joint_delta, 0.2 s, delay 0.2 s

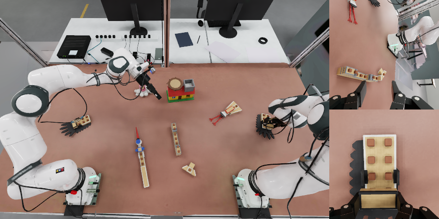R joints 9 13 -37 -149 22 158 -34, 367 -756 51, 1 0 -100, -25 -97 -1, 63. L joints 19 51 -64 -92 -18 110 31, 452 45 301, -60 -66 -46, -52 -11 85, 46. Camera 1 -1 1046, 44 1 -90, 1 -100 -1

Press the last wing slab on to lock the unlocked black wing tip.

R503508500501494506501461 L500500500500500500500501
